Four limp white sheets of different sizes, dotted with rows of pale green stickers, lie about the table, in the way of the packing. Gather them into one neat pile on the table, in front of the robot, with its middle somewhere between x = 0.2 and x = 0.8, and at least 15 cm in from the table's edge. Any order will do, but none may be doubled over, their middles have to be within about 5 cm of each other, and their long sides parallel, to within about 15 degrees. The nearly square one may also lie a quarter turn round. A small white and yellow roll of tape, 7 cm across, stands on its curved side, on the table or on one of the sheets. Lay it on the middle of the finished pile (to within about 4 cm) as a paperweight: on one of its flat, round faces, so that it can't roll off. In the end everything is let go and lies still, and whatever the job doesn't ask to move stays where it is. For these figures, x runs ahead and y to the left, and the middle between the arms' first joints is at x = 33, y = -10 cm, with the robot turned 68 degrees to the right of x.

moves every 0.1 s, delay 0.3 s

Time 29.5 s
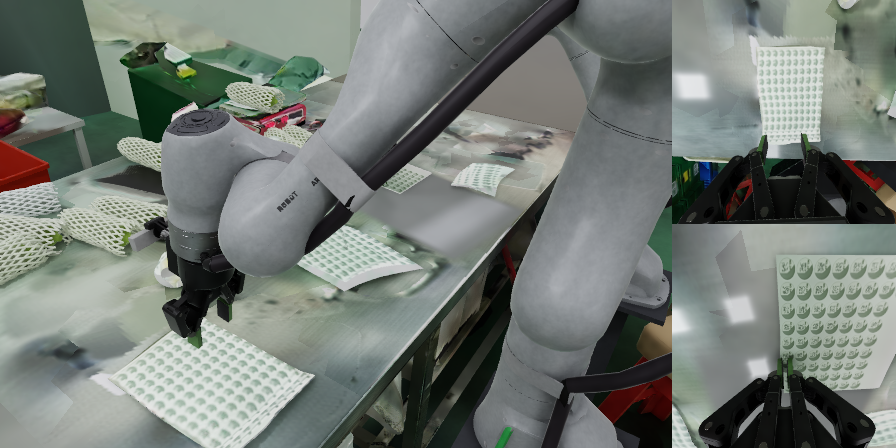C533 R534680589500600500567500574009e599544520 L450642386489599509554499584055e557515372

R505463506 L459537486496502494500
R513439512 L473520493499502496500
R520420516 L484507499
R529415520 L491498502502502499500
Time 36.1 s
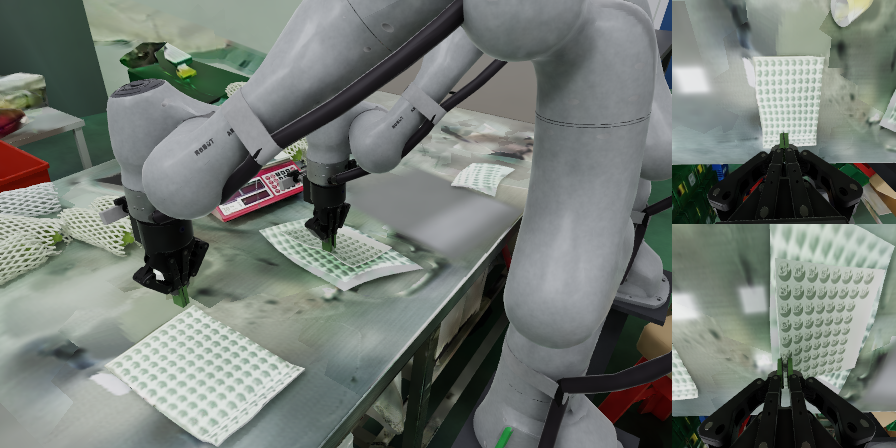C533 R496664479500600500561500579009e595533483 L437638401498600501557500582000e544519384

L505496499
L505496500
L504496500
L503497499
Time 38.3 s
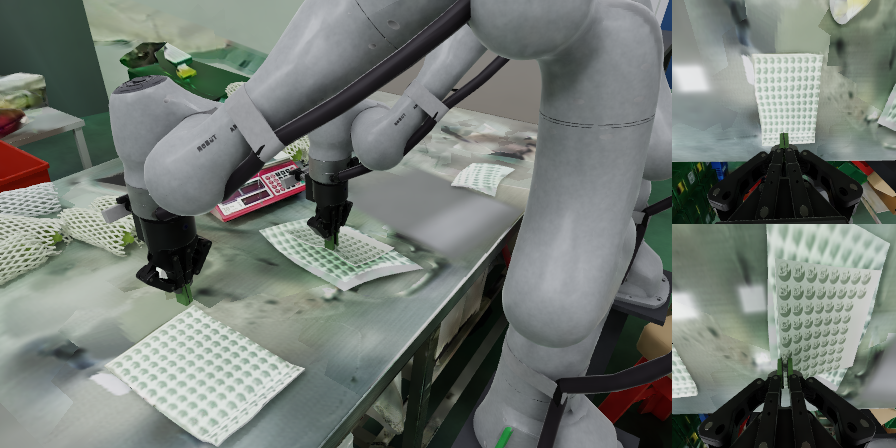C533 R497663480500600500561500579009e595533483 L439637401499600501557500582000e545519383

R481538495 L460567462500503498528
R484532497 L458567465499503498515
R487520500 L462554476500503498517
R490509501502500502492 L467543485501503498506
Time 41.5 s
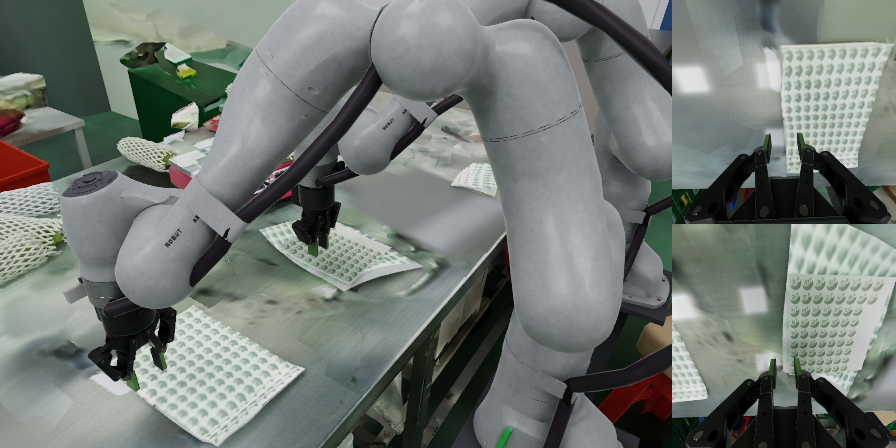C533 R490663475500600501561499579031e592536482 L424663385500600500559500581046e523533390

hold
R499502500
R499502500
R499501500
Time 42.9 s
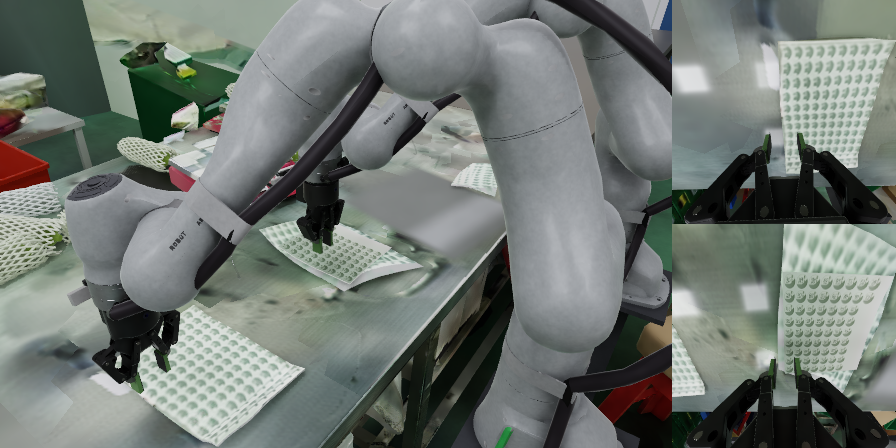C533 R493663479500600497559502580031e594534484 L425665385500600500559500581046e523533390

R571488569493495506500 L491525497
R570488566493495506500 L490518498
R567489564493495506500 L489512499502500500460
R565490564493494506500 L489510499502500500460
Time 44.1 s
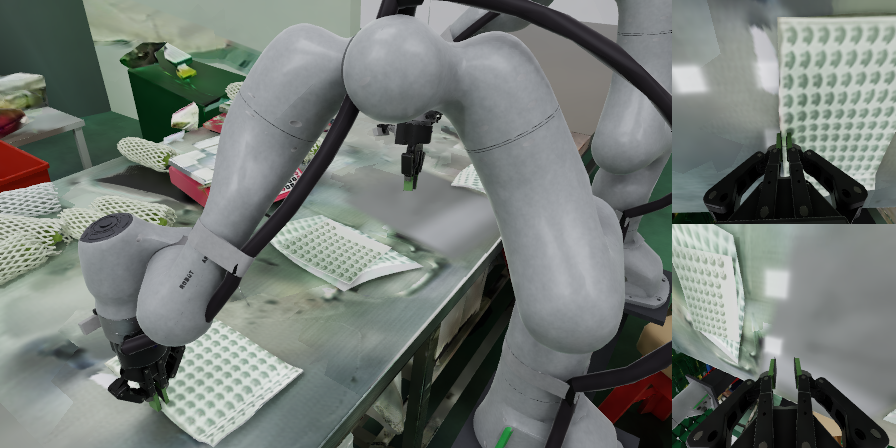C533 R551660545490594468541533585031e623521503 L425679384500600500559500581010e517539391

R552504575491494503500 L511439513
R553511577490493502500 L518417518
R554518577490493501500 L529404527
R555522577491492500500 L539401533
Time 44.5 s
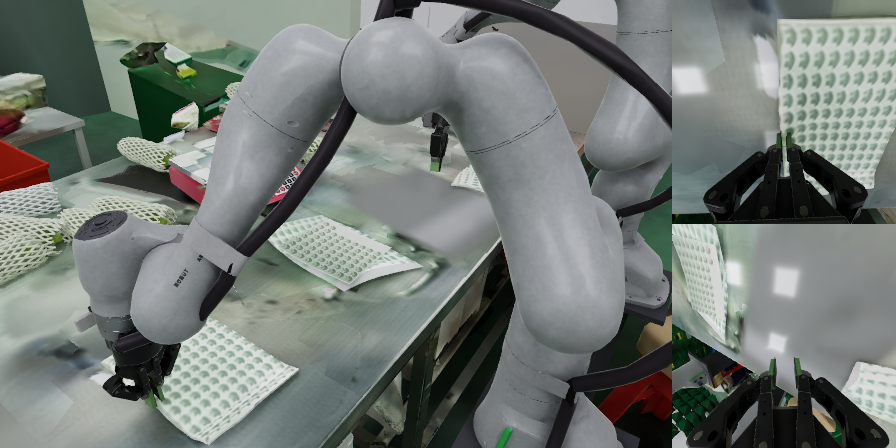C533 R570655565485590459534543583031e628523511 L424677386500600501559499581010e518539391

R557526577492492499500 L548413536498498500491
R557528576492492499500 L554427537498498500491
R558529576491492499495 L555442534498497499491
R559530576491491499495 L553452532498497499491
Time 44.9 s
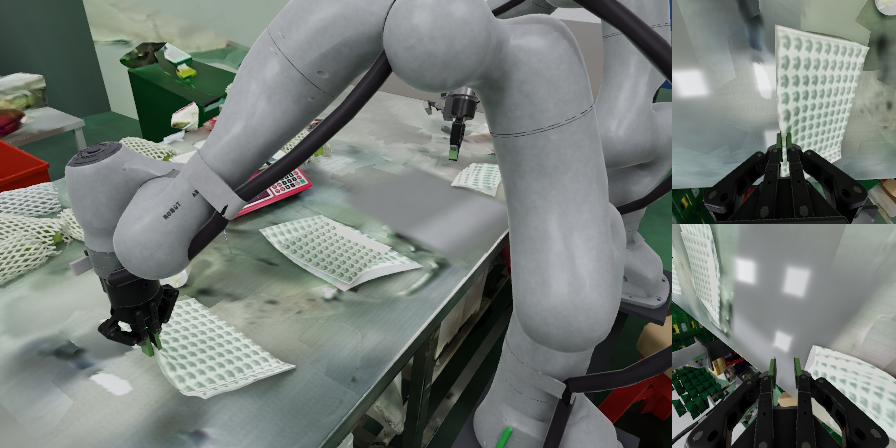C533 R587657586481585450527553580031e629531526 L425653395500600502560499580009e529529389

R558530574492491498494 L546459525498498500491
R555530571493492497500 L540463520497498500491
R545526558494493496500 L535463516497498500491
R536523546495493495500 L533462513498498500491
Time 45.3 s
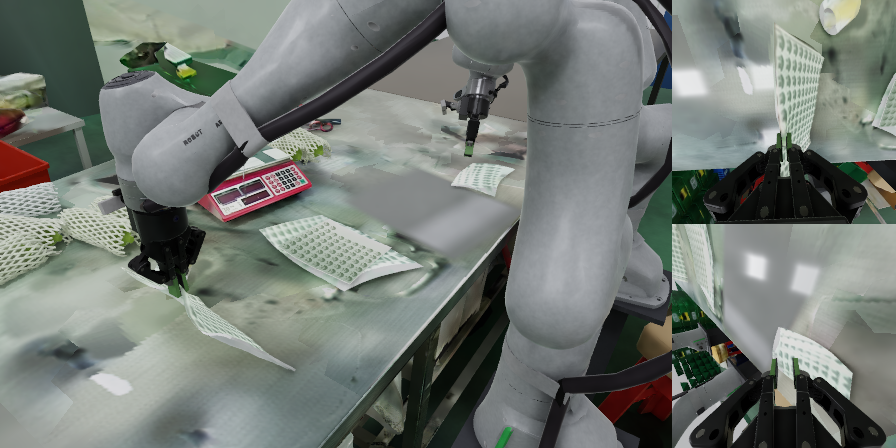C533 R603662606480579442519561577026e632548543 L436635409501600502560498580009e542521386

R523518530498494494500 L529464510498498501491
R513513519500495494500 L527466507498497501491
R508508510500496493500 L522475502497497501491
R507503505500496493500 L518483498497497501491
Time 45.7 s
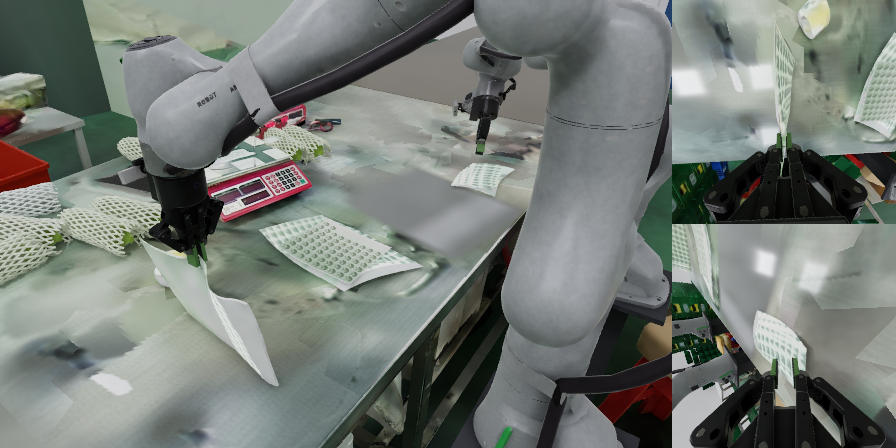C533 R615668621480574436514567573025e638569556 L442626416502600502560497580009e549518383

R508502503500497493500 L514489495497498501491
R508504503500497493500 L513492493497498501491
R506505501500498494500 L513493493497498501491
R503506501500500496500 L513493493497498501491
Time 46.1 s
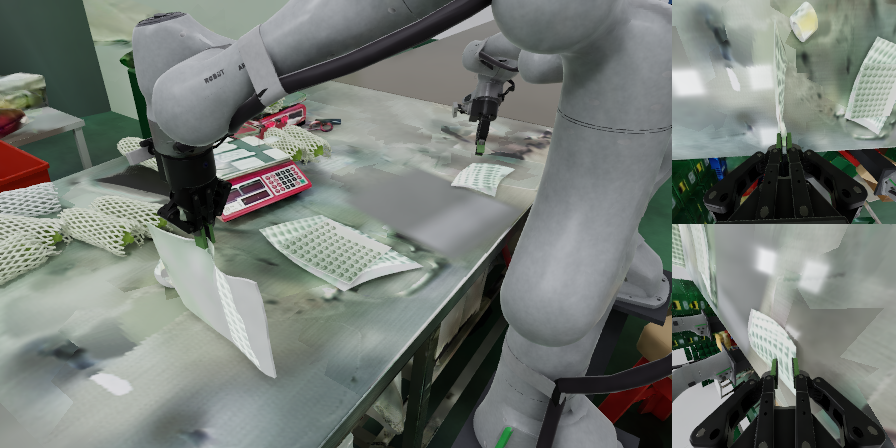C533 R616669624481574435512567573025e638578558 L445620419501600503560497580009e552516381

R501505500500501497500 L512493494498498501491
R500502500 L510494496
L507496497
L503499497
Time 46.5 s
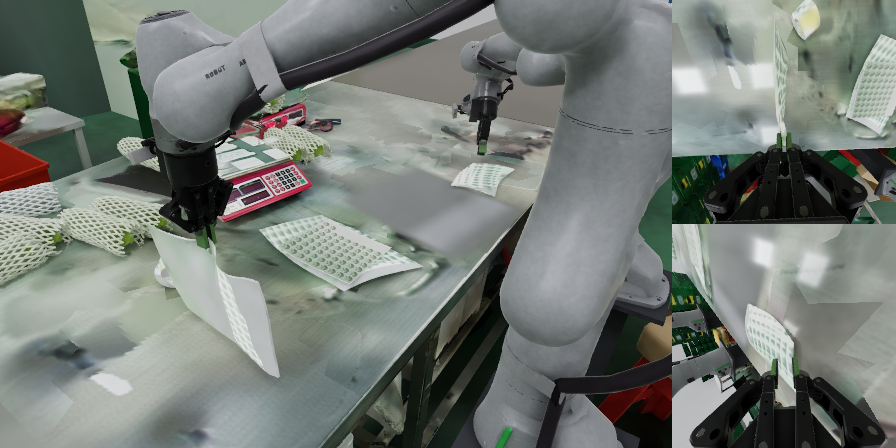C533 R618670624486575435513566574025e638579559 L446620418501600501560499580009e553516381

L500501498
L497502500
L496502501
L496502501
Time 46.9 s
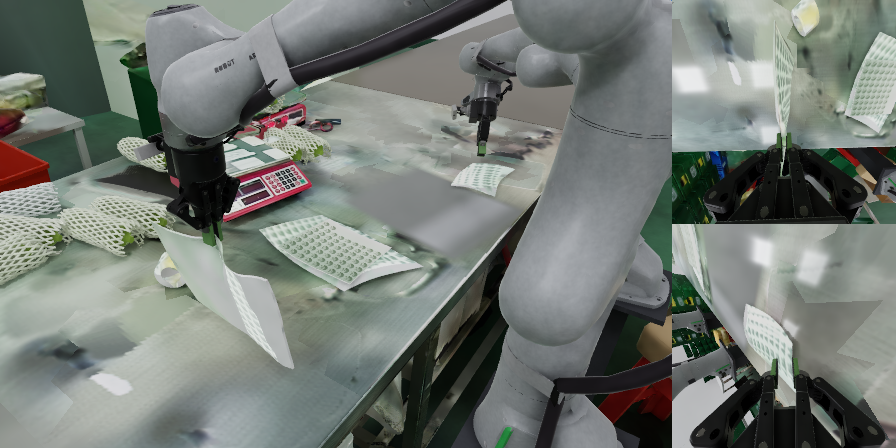C533 R618671625487575435515566573025e638580559 L449618417501600501559499581009e556515378

L496502501
L496502501
L496502501
L496502501
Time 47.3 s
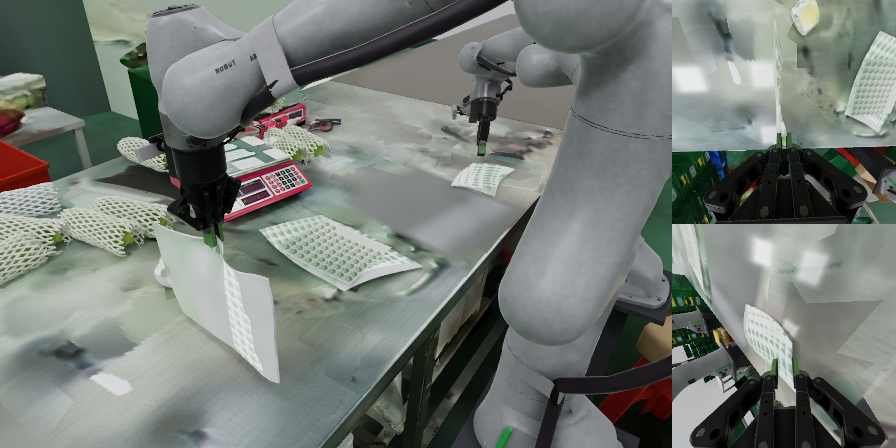C533 R618671625487575435515566573025e638580559 L449618417501600501559499581009e556515378

L496502501
L496502501
L496501501
L496501501
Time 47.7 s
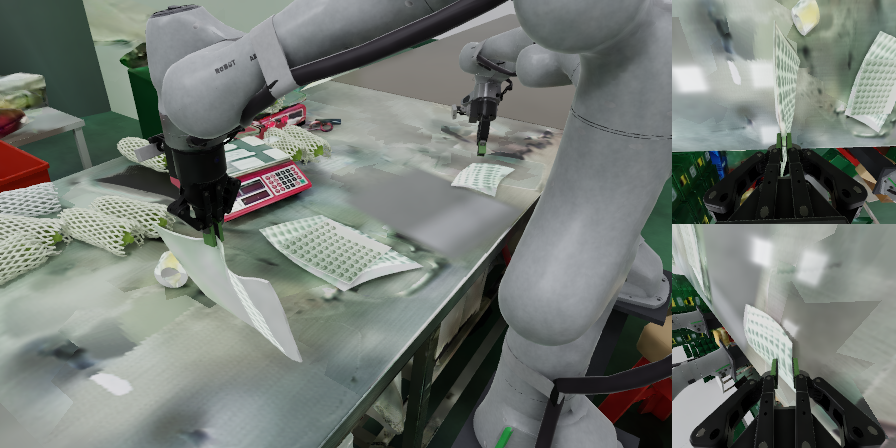C533 R618670625487575435515566573025e638580559 L449618417501600501559499581009e556515378

L497499501
L498499501
L498498500
hold
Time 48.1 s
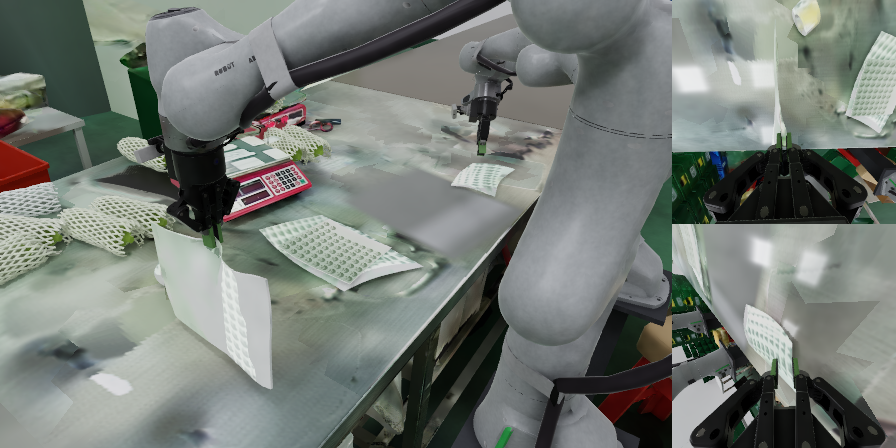C533 R618670625487575435515566574025e638580559 L449619417500600500559500581009e556515378

hold
hold
hold
hold
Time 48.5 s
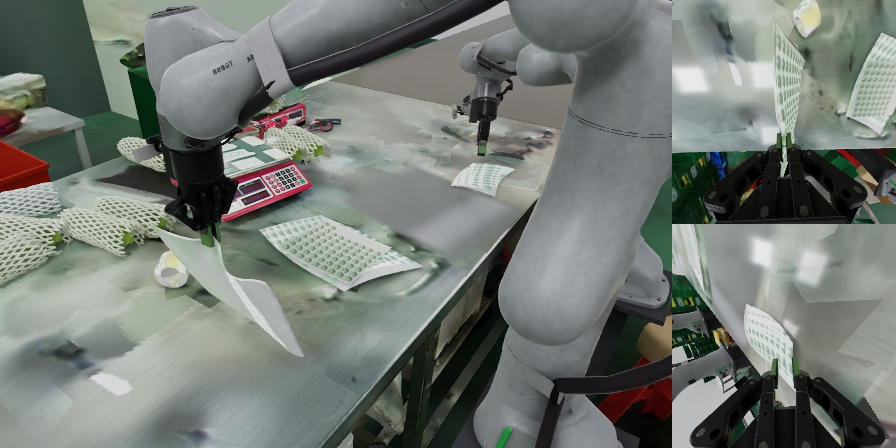C533 R618670624486575435515566573025e638579559 L448619418500600500559500581009e556515379

hold
hold
hold
hold
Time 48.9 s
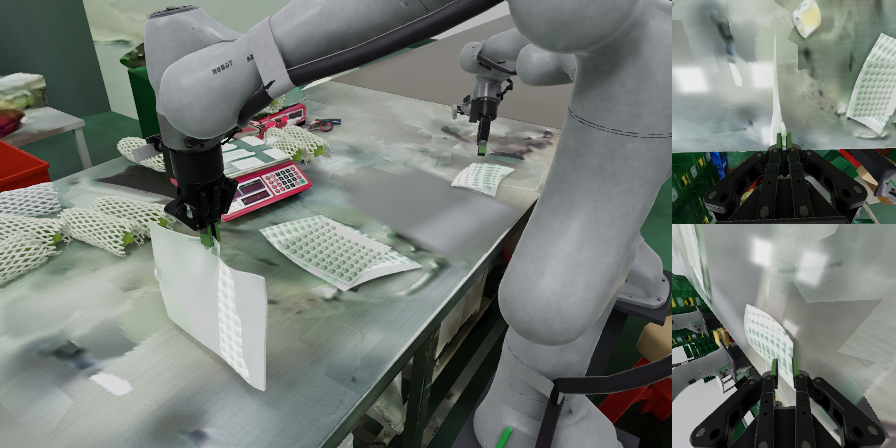C533 R618670624486575435515566573025e638579559 L448619418500600500559500581009e555515379

hold
hold
hold
hold
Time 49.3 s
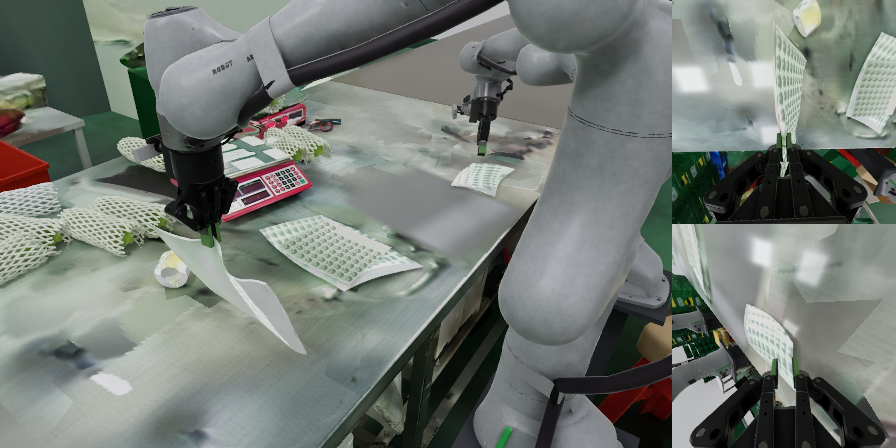C533 R618670624486575435515566573025e638579559 L448619417500600500559500581009e555515379

hold
hold
hold
hold
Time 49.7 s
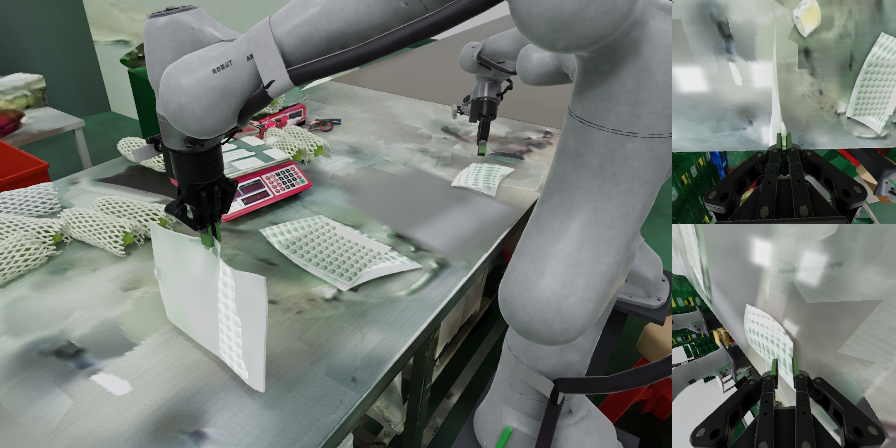C533 R618670624486575435515566573025e638579559 L448618417500600500559500581009e555515379

hold
hold
hold
hold
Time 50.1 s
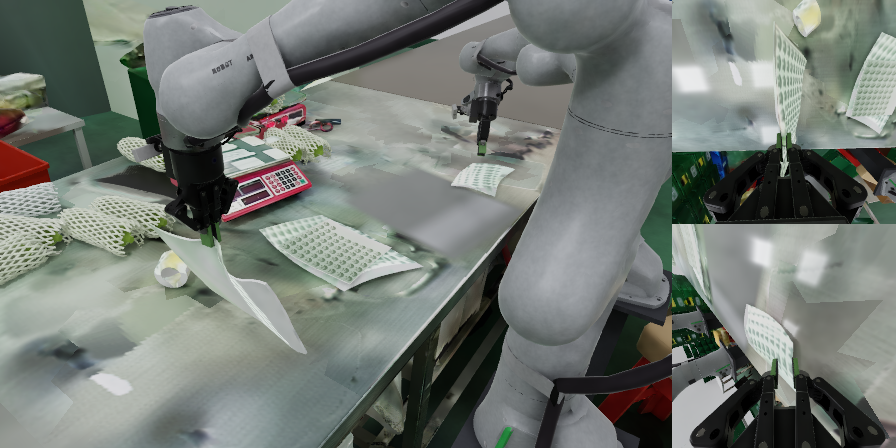C533 R618670624486575435515566573025e638579559 L448618417500600500559500581009e555515379

hold
hold
hold
hold
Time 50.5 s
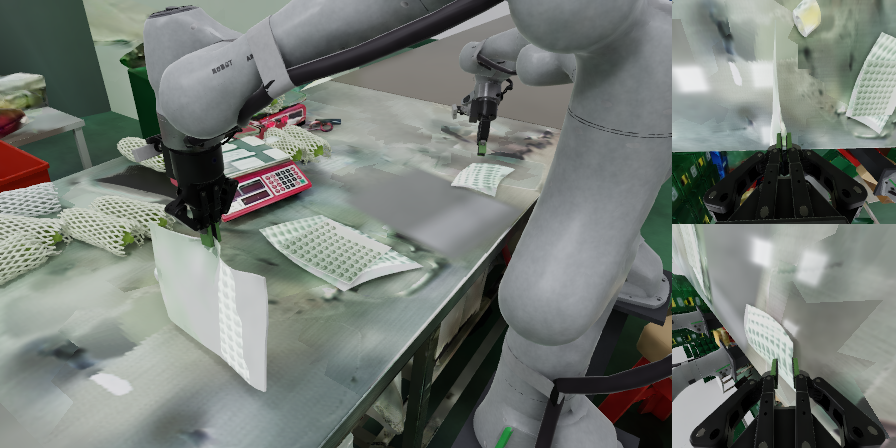C533 R618670624486575435515566573025e638579559 L448618417500600500559500581009e555515379

hold
hold
hold
hold
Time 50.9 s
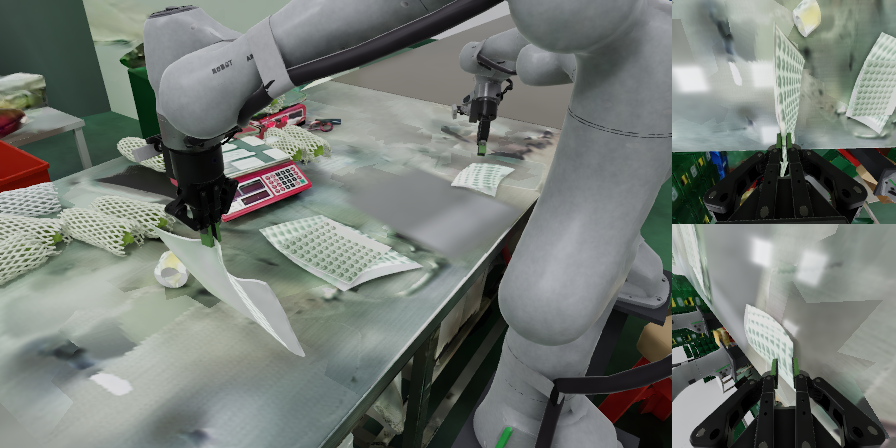C533 R618670624486575435515566573025e638579559 L448618417500600500559500581009e555515379

hold
hold
hold
hold
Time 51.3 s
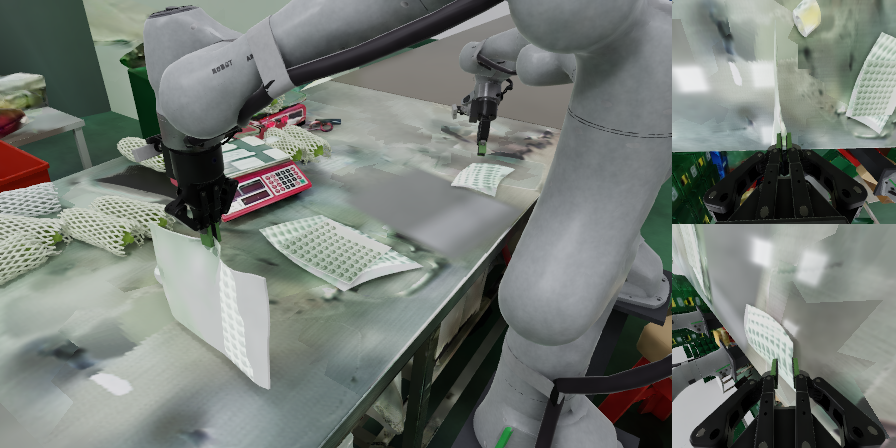C533 R618670624486575435515566573025e638579559 L448618417500600500559500581009e555515379

hold
hold
hold
hold
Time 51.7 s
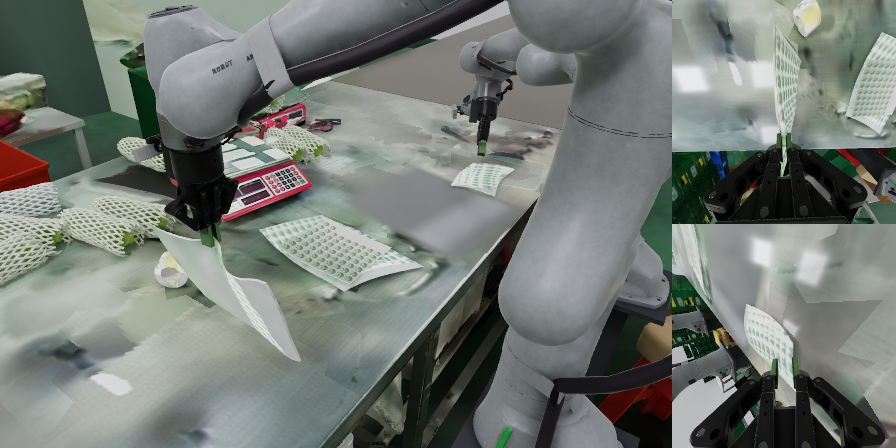C533 R618670624486575435515566573025e638579559 L448618417500600500559500581009e555515379

hold
hold
hold
hold
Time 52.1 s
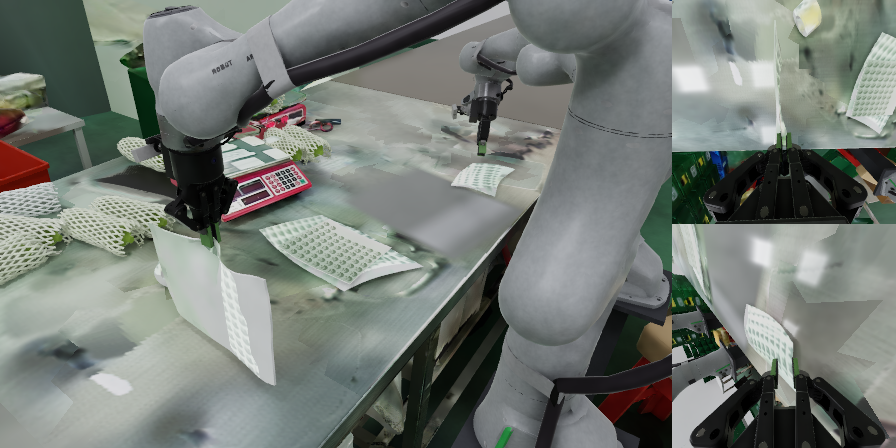C533 R618670624486575435515566573025e638579559 L448618417500600500558500581009e555515379

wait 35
R501506499 L511500516
R501512497 L522500532
R501517495 L537499554
R502520493499501500500 L550499569500499500491
R502518492 L559498577500499500491
R501514492 L563496577
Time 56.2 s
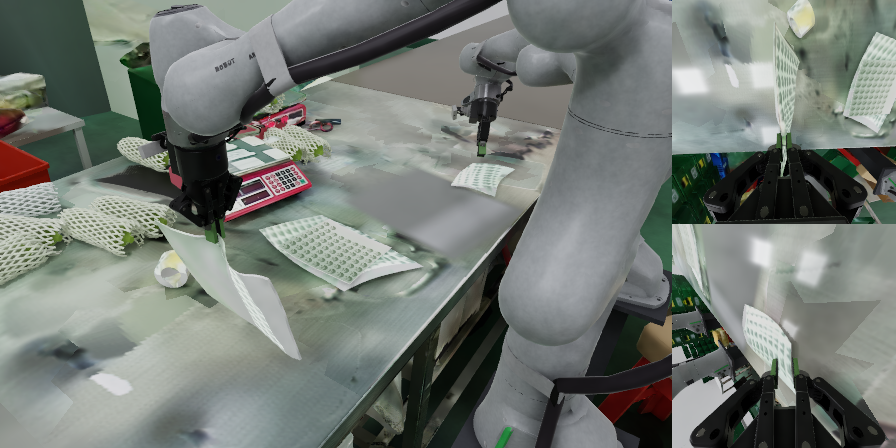C533 R618672625486575436515566574025e638580559 L450619422501600500560499580009e556515380

R501508493 L564495574500499501491
R500505494 L563494572
R500503494 L562495570
R500505494 L559494571500498501491
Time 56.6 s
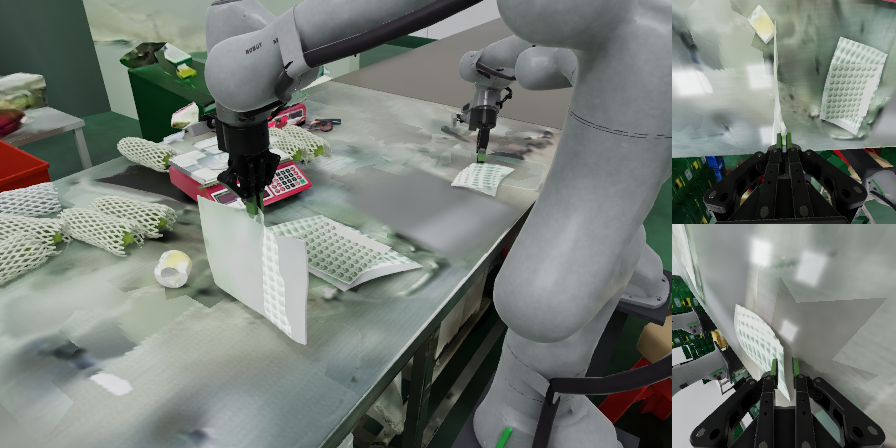C533 R618677624486575435515566574025e638582559 L465619447501600500562500579009e558515383

R499504491 L556494572
R499504488 L552494575500498500491
R498503485 L550498577
R498502482 L548501578499498500491
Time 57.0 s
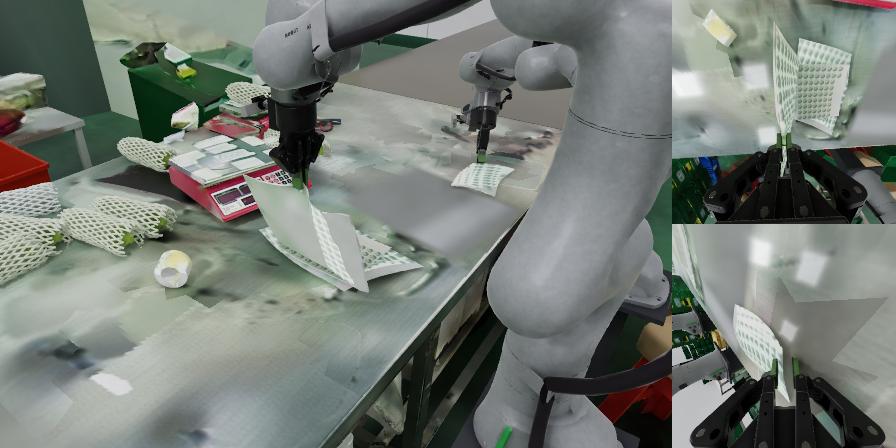C533 R618678624486575435515566573025e638582559 L484618470500600500563500578009e561515387

R497501479 L544504573
R497501477 L541506567
R498501479 L537507561498497500491
R498501482 L535507557498497500491
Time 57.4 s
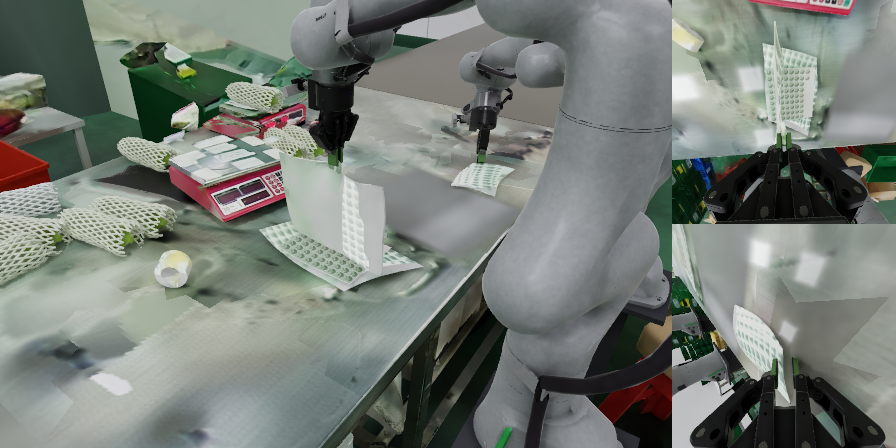C533 R618678623486576436515565574025e637580559 L501616493500600501564499577009e561517393

R499501485 L530512548498497501491
R500501487 L525517542498497502491
R500501488 L506522517498497502491
R500501488 L489526496498497503491
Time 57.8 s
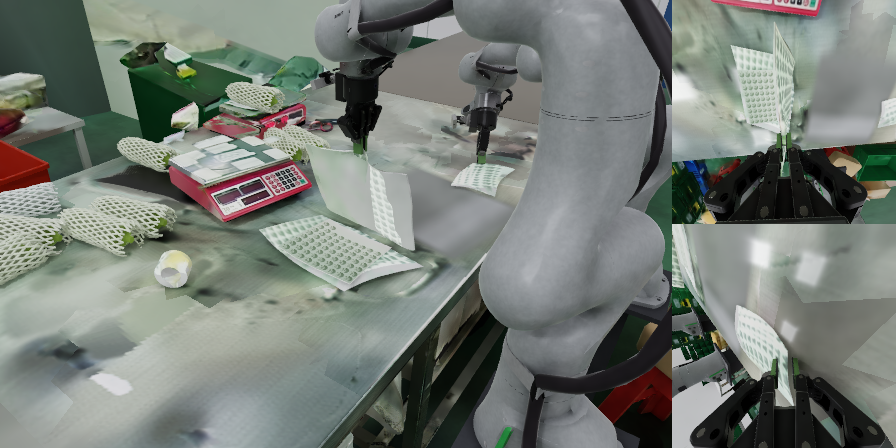C533 R617678621486575436515566574025e637576558 L514618511502600502564498577009e559521403

R500502489499500500476 L470524474499497503491
R500502489498500500476 L459521458499498504491
R501503491498501500476 L453522446500499504491
R501502494499501500491 L454523440500500504491
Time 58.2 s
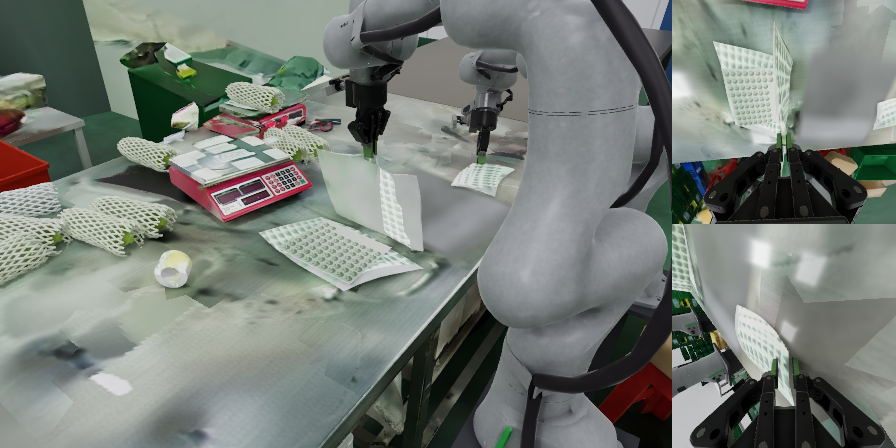C533 R617678620486576436515565574025e637575557 L518625516504600500564498577009e557524409

R501500497499501500492 L459527438500500503491
R501498498499500500492 L465531439500500503491
R499477495 L471538445
R496457492 L474544450
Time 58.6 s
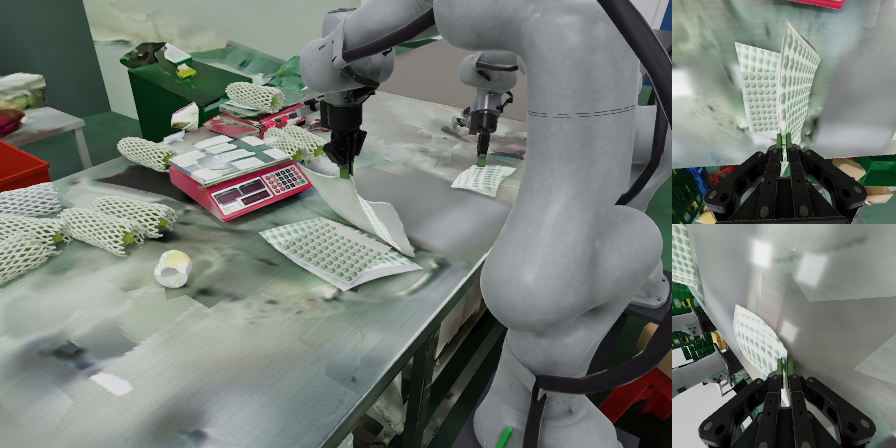C533 R617679619485575436515566574009e636573557 L503634504503600499562499578009e554523407

R493431487 L479552457
R491413483 L482559464
R488405476 L487561474
R487405470 L490562483
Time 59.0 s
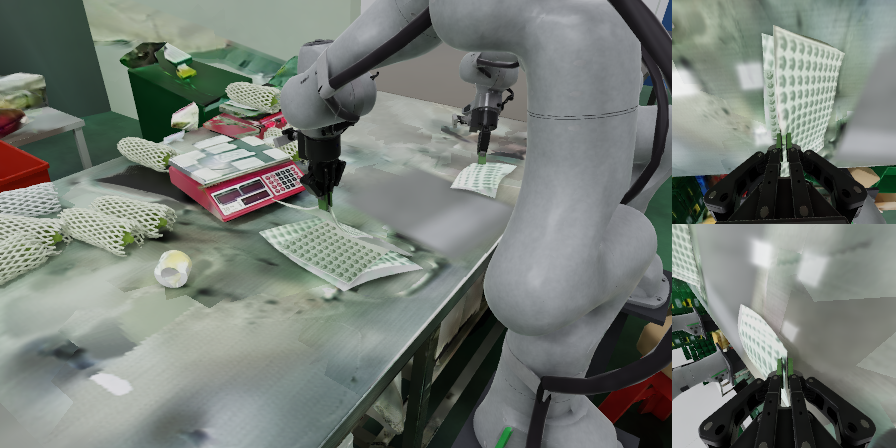C533 R617674618485575436515566574009e636570556 L492646489502600499562499579009e551523404

R487414467499502497492 L495553491
R487424466499502497492 L497544495
R490443471499502497492 L499533498
R493458477498502497492 L499524498
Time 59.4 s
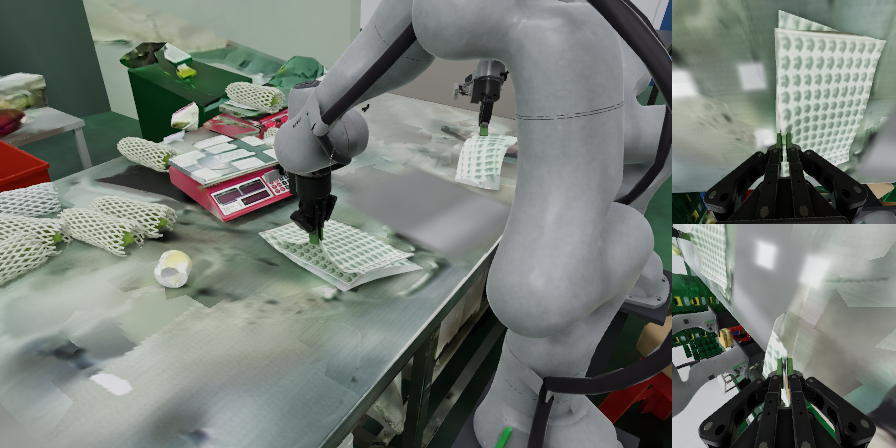C533 R613647613485575436513566574009e636553548 L488663481501600499562500579009e546526407

R497478485498503497492 L499512499501501501514
R499491493498503497492 L499504499501501501514
R500499497498503497492 L499482499501501501514
R500501500498502497492 L499465499501501501506
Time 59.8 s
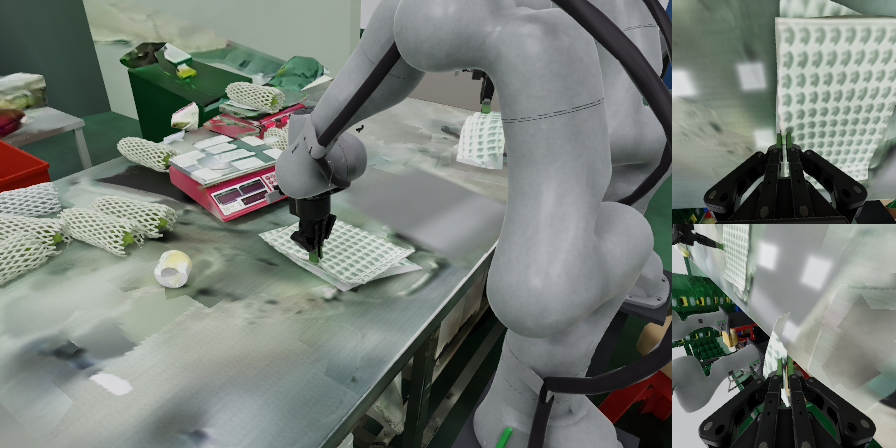C533 R610628606485576436513565575009e636540539 L488673480501600499562500579009e542530412

R500500502499502497492 L500457498
R499498503499502497492 L502454496
R499498503 L503465494
R499498503 L504479493
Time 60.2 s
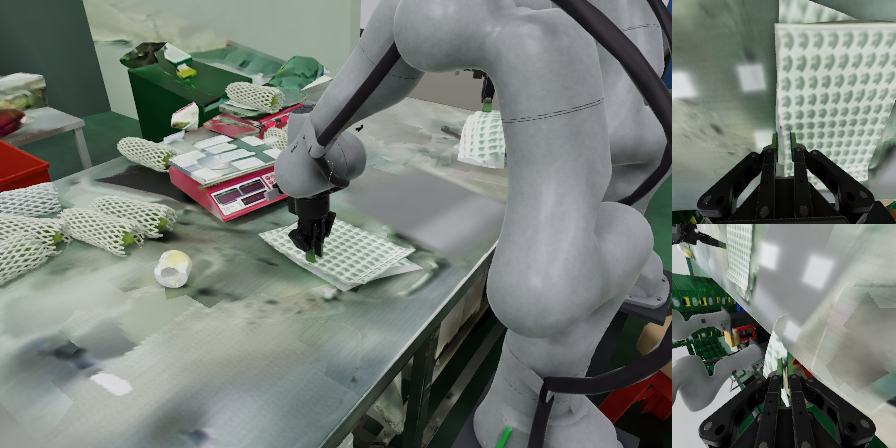C533 R610627603485575436513566574009e636539537 L487671481501600500562500578023e543530411

R499498503 L504491492
R500499503 L505497492
R501500503 L505499492
R502501503 L505499492
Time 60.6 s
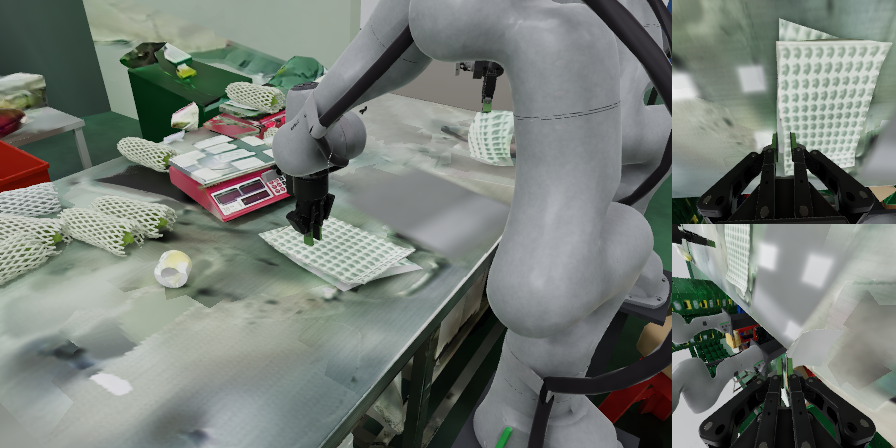C533 R609627603485575436516566573009e636539537 L486661482500600501562499578023e546526407

R502502502 L504498493
R502502501 L503497494
R502501501 L503496496
R502500500 L502496498
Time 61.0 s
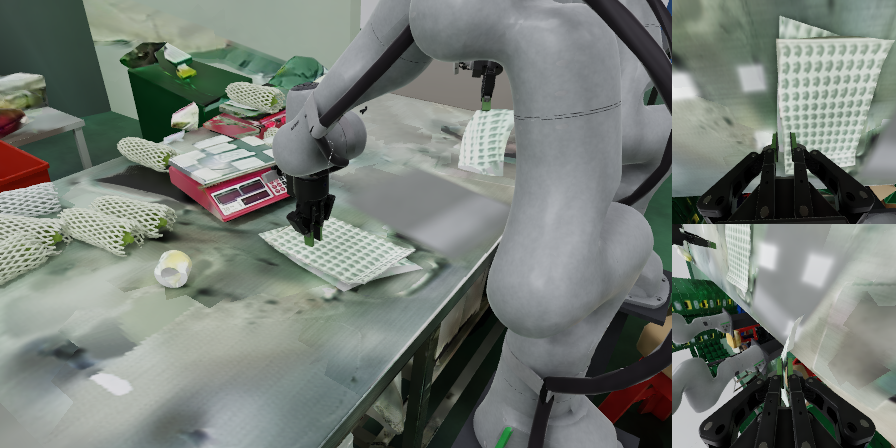C533 R609627604485575435516566573008e636539538 L487662481501600500563499578023e546526407

R502499500 L502497500
R502499499 L502499501
hold
L501501502
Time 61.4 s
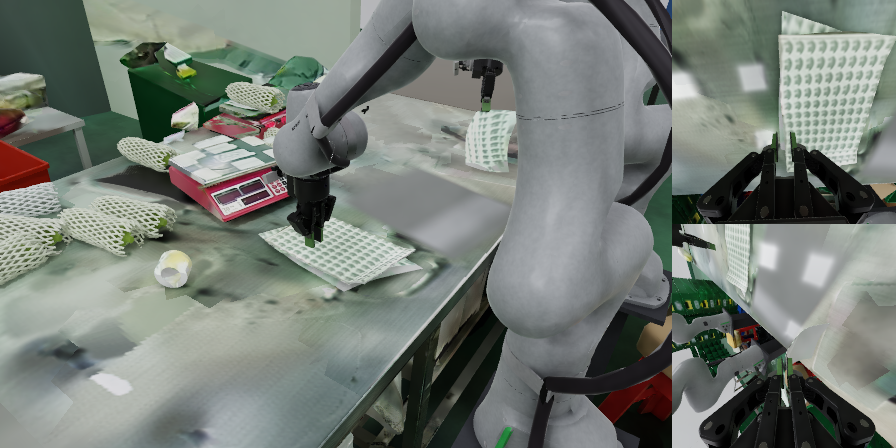C533 R609627604485575435516567573008e636540538 L487661480501600500563500578023e547525406

hold
L499501501
L498501501
L498501501
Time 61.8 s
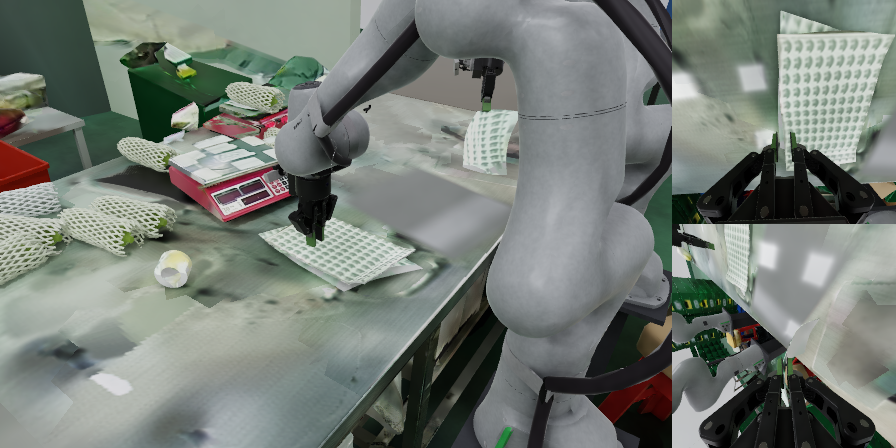C533 R609627604486575435516566573008e636540539 L488660480500600500563500578023e547525406

L499501501
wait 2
R483498490502508499493 L486485499502503501500
R466497481504515497493 L473469497505506502500
R440495467506526494493 L453458493508512504500
R421492455507534493493 L438452488509516504500
R412489445508538492493 L425462483509524504500
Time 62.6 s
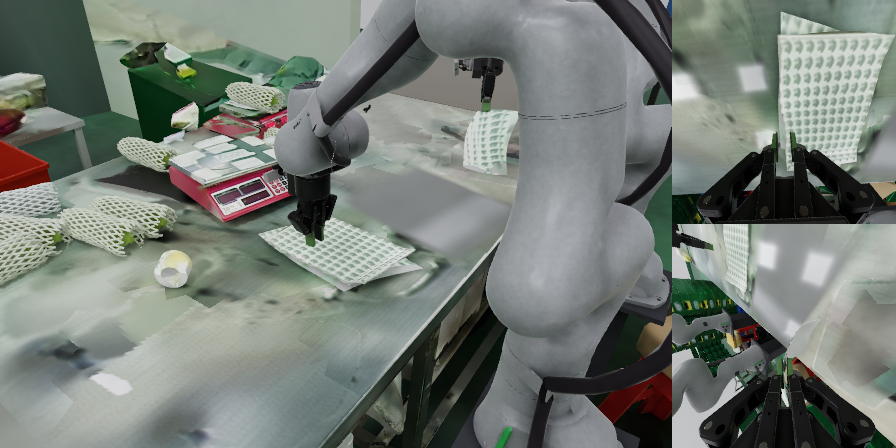C533 R608627604485575436519566573008e636539537 L486659480500600501564499577023e547525405

R411488440509540492493 L418475482508531504500
R415489439509541493493 L416490484507533504500
R419490441509542493493 L417500488506534504500
R424492443509543494493 L425508496508528503519
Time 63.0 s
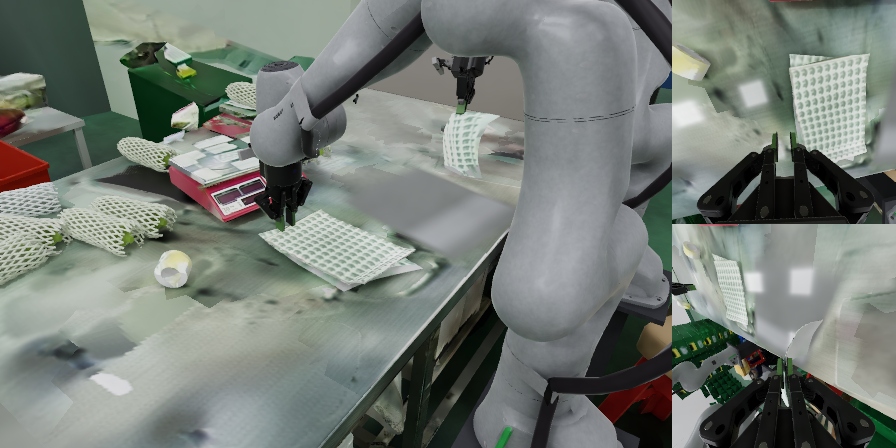C533 R585626596475582448547557567008e634529524 L469647476496599511578496563023e546523400

R426493446508543494493 L432512501510524502519
R430494447508543494493 L438512503512520502537
R432495449508543494493 L442510503514519502525
R435496450506537497493 L445508502514518502537
